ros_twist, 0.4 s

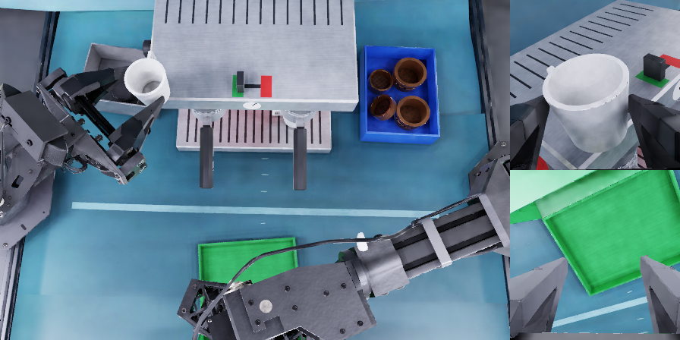R -206 13 191, -9 1 -100, 35 94 -2, 46. L 80 150 278, 71 -69 -11, -70 -70 -13, 49. Camera -173 -2 801, 27 1 -96, 2 -100 -1

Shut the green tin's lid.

right_twist: {linear: {x: -0.140, y: -0.001, z: -0.089}, angular: {x: 0.00, y: 0.19, z: 0.86}}
right_gripper: {position: 0.046}
left_twist: {linear: {x: -0.142, y: 0.008, z: -0.142}, angular: {x: -0.35, y: 0.18, z: -0.30}}
left_gripper: {position: 0.007}
